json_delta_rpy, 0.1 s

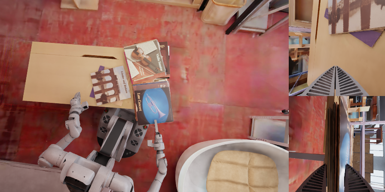R 384 -299 50, 85 46 -25, 21 12 97, 44. L 367 409 116, 62 44 -64, -52 -37 -77, 0. Camera 405 -189 1520, 11 5 -99, 37 -93 0

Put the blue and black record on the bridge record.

{"right": {"position": {"x": 1.1, "y": 1.2, "z": 3.9}, "rotation": {"roll": 2.0, "pitch": -3.7, "yaw": 0.3}, "grip": 0.11}}
